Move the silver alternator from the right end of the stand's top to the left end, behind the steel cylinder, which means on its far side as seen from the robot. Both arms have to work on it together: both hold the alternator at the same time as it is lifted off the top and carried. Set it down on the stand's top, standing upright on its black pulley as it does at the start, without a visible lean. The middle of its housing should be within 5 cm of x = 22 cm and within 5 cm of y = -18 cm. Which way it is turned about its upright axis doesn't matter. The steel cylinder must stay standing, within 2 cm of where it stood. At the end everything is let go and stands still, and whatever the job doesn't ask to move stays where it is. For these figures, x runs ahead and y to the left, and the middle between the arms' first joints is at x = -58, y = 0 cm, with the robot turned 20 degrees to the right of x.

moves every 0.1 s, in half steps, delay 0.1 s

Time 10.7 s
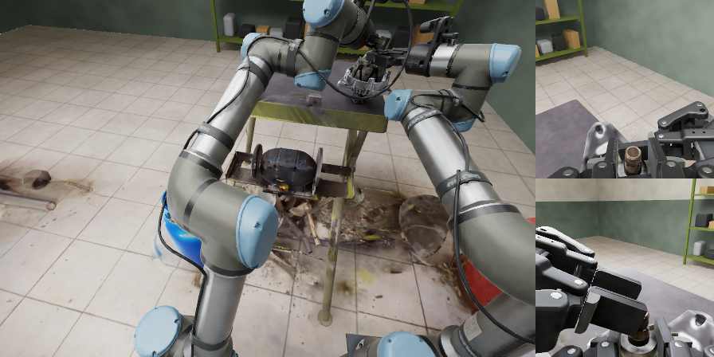C547 R579568438439520577578500562031 L581562436570539560565500424028

R501500497500500500470 L505506504
R502500499500500500470 L506508503
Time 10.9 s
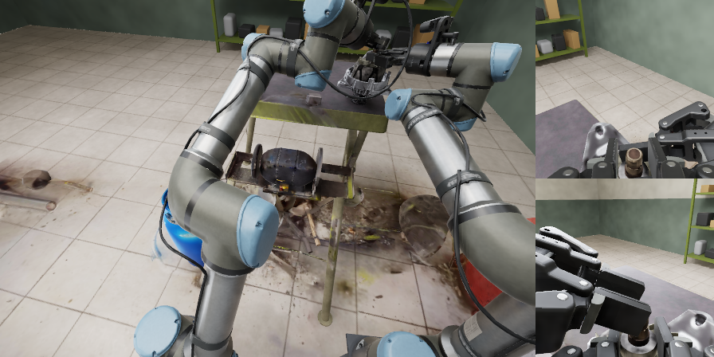C547 R579568438439521576578500562031 L581562436570539560565500424028

L506508503
L507508505
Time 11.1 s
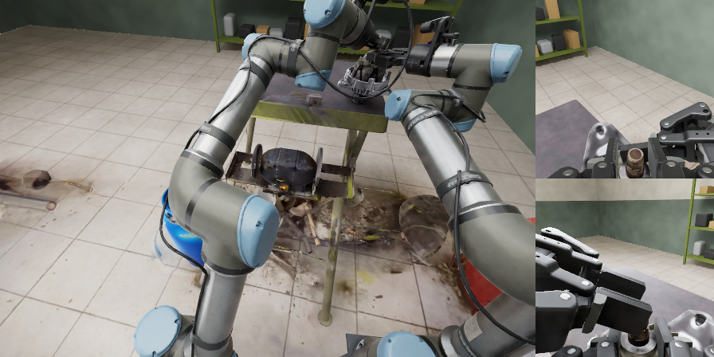C547 R579568438439521576578500562031 L581562437570539560565500424028

L505508506
L505506504
